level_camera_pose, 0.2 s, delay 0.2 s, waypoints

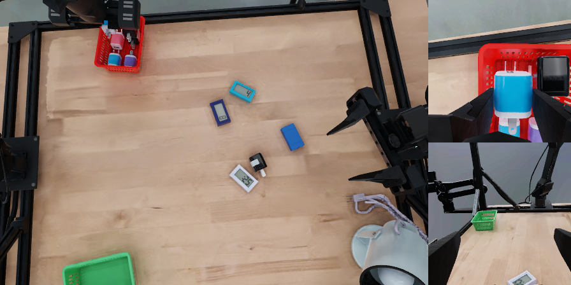R 220 502 88, -94 -2 -33, -33 8 94, 80. L -252 632 424, 1 96 28, 100 0 -6, 30. Camera 722, 0 98 21, 100 0 0
R555626272406498467467508594080 L437658356501596528600500494030

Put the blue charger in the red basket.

L437660356501596528600500494000
